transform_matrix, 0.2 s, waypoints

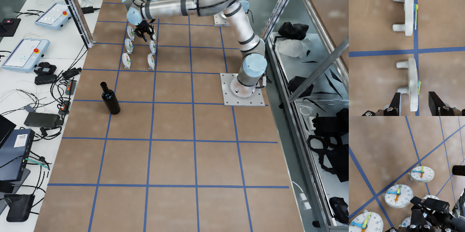R 487 -44 228, 30 64 -71, 30 64 70, 0. L 601 57 104, -32 0 -95, -95 -1 32, 40. Camera 449 1126 1008, -3 -48 -88, -100 -2 4
right matrix: -0.905 0.302 0.299 0.487 0.425 0.642 0.638 -0.044 0.001 0.705 -0.709 0.228; gripper: 0.000
left matrix: 0.007 -0.948 -0.319 0.601 -1.000 -0.008 0.003 0.057 -0.005 0.319 -0.948 0.104; gripper: 0.040

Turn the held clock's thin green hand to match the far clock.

right matrix: -0.905 0.301 0.299 0.487 0.425 0.642 0.638 -0.044 0.000 0.705 -0.710 0.228
left matrix: 0.006 -0.948 -0.317 0.605 -1.000 -0.008 0.003 0.057 -0.005 0.317 -0.948 0.125
